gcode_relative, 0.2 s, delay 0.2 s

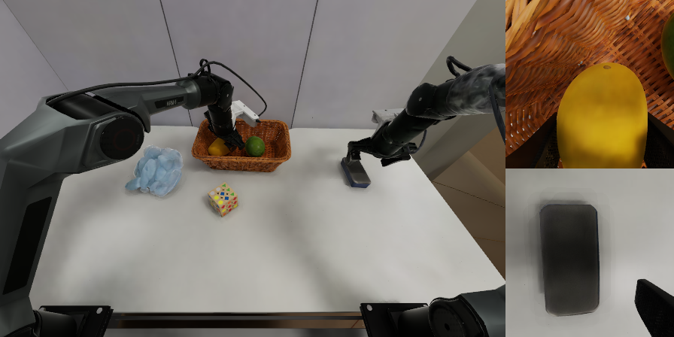R 377 -350 86, 25 -1 -97, -1 -100 1, 99. L 487 58 54, 30 -1 -95, -70 -68 -21, 56. Camera 0 -10 483, 66 -3 -75, -1 -100 2

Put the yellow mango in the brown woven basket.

T1 G91 G1 X0.0 Y0.0 Z0.0 A0.0 B0.0 C0.0 S99.4
T2 G91 G1 X-0.6 Y0.4 Z-0.6 A0.0 B0.0 C0.0 S14.9
